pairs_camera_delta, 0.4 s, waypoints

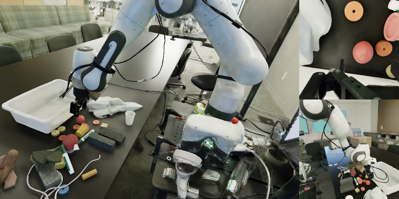R -361 64 881, -29 80 52, -17 49 -85, 74. Camera 644, 16 -84 -52

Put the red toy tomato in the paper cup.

position x=-8 y=+38 z=+25 grip=-9
